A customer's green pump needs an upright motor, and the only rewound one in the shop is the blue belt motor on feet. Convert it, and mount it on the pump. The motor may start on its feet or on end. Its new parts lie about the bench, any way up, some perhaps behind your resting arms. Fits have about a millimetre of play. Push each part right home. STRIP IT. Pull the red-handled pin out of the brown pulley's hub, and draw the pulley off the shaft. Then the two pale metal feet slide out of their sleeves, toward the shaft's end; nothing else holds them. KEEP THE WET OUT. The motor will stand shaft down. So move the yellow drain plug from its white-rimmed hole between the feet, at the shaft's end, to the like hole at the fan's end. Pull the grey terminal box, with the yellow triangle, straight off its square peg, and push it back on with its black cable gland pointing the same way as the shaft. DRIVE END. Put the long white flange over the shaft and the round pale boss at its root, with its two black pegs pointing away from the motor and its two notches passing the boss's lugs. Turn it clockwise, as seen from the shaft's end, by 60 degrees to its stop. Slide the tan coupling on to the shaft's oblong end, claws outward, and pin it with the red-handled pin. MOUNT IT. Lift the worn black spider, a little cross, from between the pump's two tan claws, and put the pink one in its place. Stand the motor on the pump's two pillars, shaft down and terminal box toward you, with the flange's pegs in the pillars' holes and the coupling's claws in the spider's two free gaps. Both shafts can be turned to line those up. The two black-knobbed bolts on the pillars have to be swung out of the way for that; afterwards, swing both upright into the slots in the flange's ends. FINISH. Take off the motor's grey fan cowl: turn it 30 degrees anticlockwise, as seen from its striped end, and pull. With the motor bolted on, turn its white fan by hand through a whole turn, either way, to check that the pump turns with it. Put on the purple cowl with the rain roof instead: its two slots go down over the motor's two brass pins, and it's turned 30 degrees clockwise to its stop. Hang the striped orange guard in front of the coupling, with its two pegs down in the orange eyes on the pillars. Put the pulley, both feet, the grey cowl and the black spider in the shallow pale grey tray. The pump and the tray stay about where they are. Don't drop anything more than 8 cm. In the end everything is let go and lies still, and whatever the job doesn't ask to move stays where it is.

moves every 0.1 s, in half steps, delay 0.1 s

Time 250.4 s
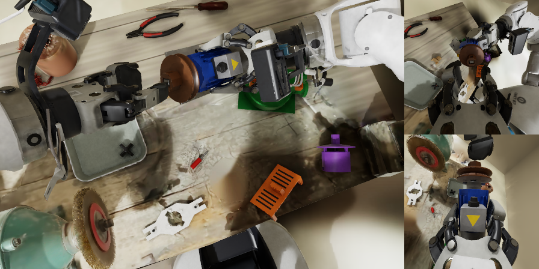C577 R503605298405530489475451584066e625577258 L487589288570553547571445456043e456536181

L513514507e480514505
L510512506496500497500e474516502
L512506510497498495500
L513508507
L511508508
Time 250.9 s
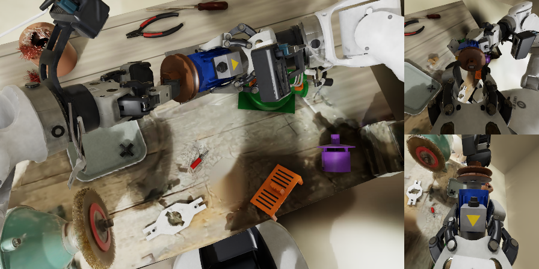C577 R503605298405530489475451584066e625577258 L491592290571553547571443459043e454538183

L511510508499498498500e489510505
L511512508e485512505
L509506504
L505504502498500496460
L500502500499500498460
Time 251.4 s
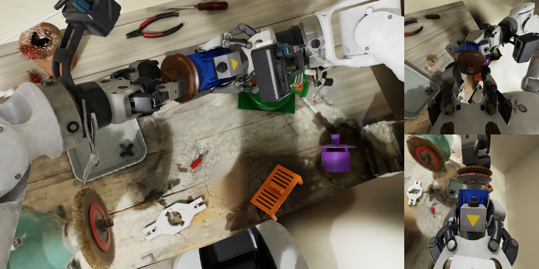C577 R503605298405530489475451584066e625577258 L493594291571553547570442459037e453539184

L498502501499500498469
L498502501500500500473
L498502501500500500473
L498500501500500500473
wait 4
L498502501472478480490
L498502501443456462490
L499502498435452454490
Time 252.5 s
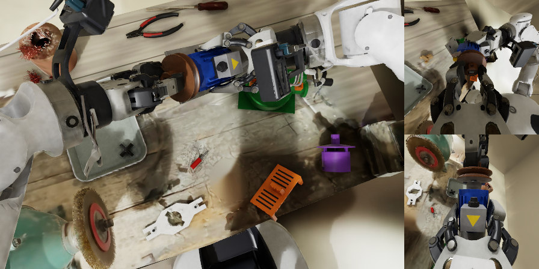C577 R503605298405530490476451584066e625577258 L493594292571552547567430477027e453540184

L499502498436452456490
L499502498436452456490
L499502498436452456490
L486492489462474474490
L472482480490494494490
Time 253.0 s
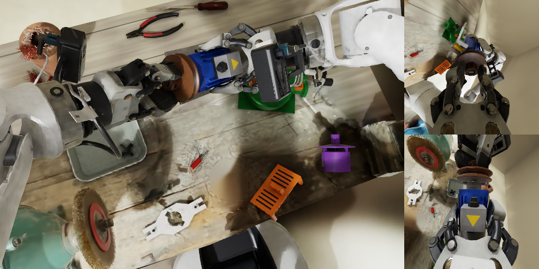C577 R503605297405530489475451584066e625577258 L492595292571552548531416545027e451540183

L462474477
L462472479
L458500474503506510490
L451528469507514519490
L453546470506516521490
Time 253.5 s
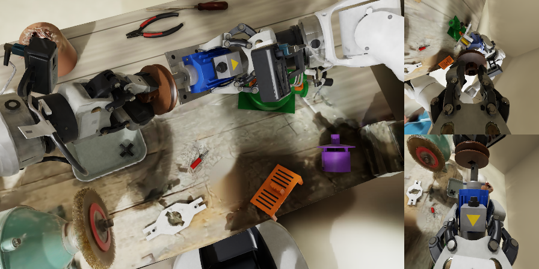C577 R503605298405530489475451584066e625577258 L483593285570555545535418545027e449540178

L457552472506516521490
L470544479506514517490
L470548477504516516490
L467554474504520521490
L468546480504514516490
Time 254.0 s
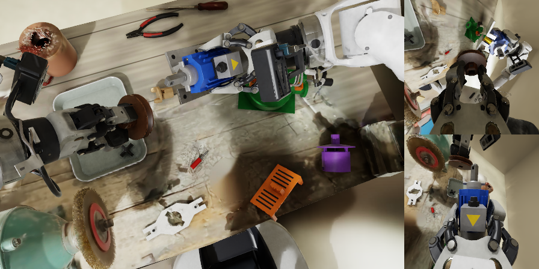C577 R503605298405530489475451584066e625577258 L474605279566565538556424533027e447541178

L467546483504516516490
L462554479506520521490
L472542485504514516490
L474542488504516516490
L466554486507522523490
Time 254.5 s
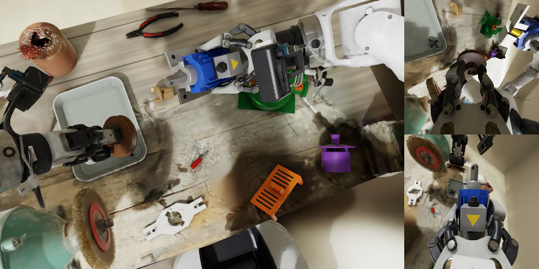C577 R503605298405530489475451584066e625577258 L466616274560574531572433519027e446543180

L476538492504514516490
L479536493504514516490
L468548494505522524490
L464558496505524527490
L466556499505524529490
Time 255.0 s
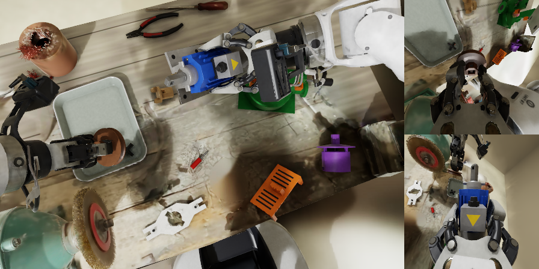C577 R503605298405530489475451584066e625577258 L458628272550583525586448502027e447544184

L467552501505524529490
L468550503505526527490
L469550505505526527490
L468550507505524527490
L470548508502526526490
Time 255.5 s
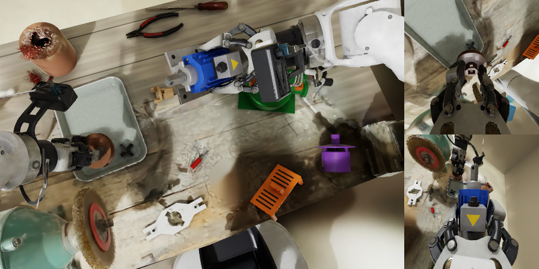C577 R503605298405530489475451584066e625577258 L450641272532592521594472478027e451546191

L470548508500526527490
L470552508500526527490
L472554507498526528490
L484534504498516514490
L492530502499510507490
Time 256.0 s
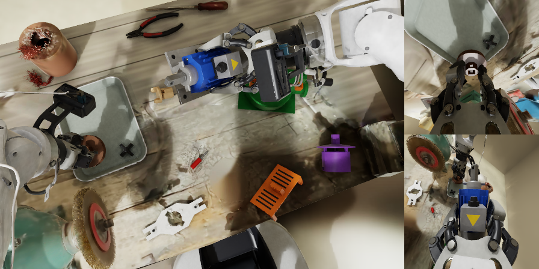C577 R503605298405530489475451584066e625577258 L443653274514598515590494457027e455549199

L488534504500508509490
L491538500497508508490
L496522502498504505490
L499518503
L499518503e490510503
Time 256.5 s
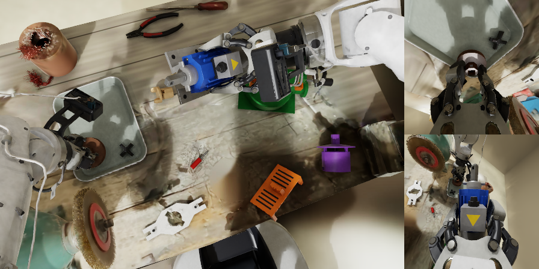C577 R503605298405530489475451584066e625577258 L441660274509599514588499452027e455552202

L500520500e489512501
L500516500
L500514500
L500514500
L501514502
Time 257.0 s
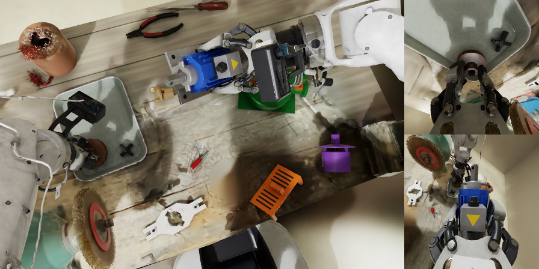C577 R503605298405530489475451584066e625577258 L441665274509599514588499452027e454554203

L501510502
hold
hold
L501500502502502499515
L500500500502502499515
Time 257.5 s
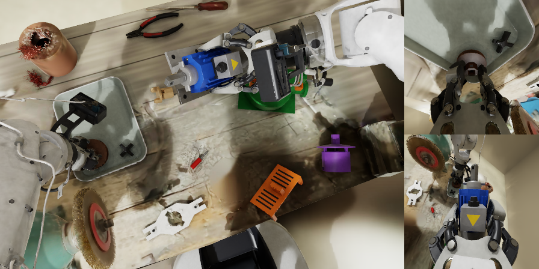C577 R503605298405530489475451584066e625577258 L441666274509599514588499452027e454555204

L499500498500500500513
hold
hold
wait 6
R501500497504496503490 L502470499
R502500495509492504490 L502440499
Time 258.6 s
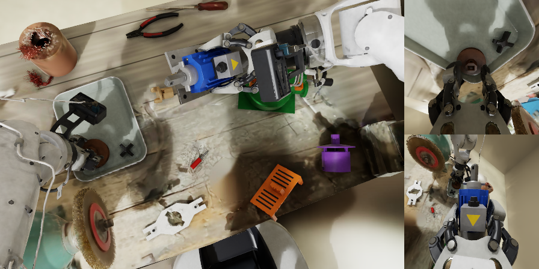C577 R503605297405530489475450583066e625577258 L441665274509599514587499451040e454555203

R500500496509492504490 L502424504
R501498497509492504490 L513428509504502494500
R501498497510492506490 L528434515507504487500
R501500497510492506490 L530436521510504488500
R502500495509492504490 L537442524509506487500
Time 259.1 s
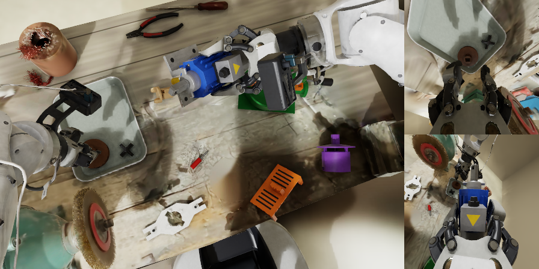C577 R504605296405527484471442576066e624579259 L445649275514598516586495450040e455548198

R500500496509492504490 L546446529510506484500e485498483
R500498496510492506490 L546450529510504484500e479502484
R501500497510492506490 L547444528509502482483
R503500496508492507490e491496500 L547442526507498483483
R501500497508492507490e491496500 L540442527506496486489
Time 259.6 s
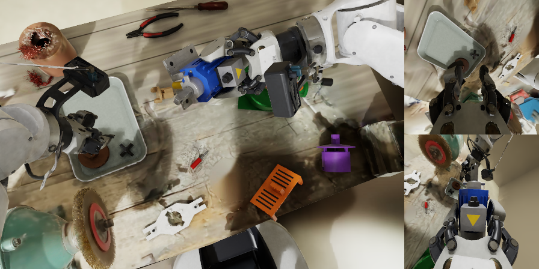C577 R504605295405524479468434568066e623580259 L456636281529593521584487447030e453547194

R503502496511492504490 L537440524504494487500
R501498497510492506490 L538438523502492486500e491502491
R501500497510492506490 L538438521502490486500e489502492
R501504497509492504490 L538436521501488484500
R502502495509492504490 L534436519499486485500
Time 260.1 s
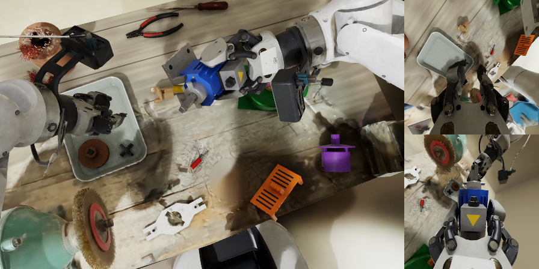C577 R504605293406522474467426559066e622580260 L467621286539589525585476453024e453546193

R502502495510492506490 L533434521500484487500
R501502497508492507490 L532434520498484487500
R501502497508492507490 L532432520496484487500
R501502497510492506490 L532434520496484487500
R502502499504496504490 L532436520496484487500
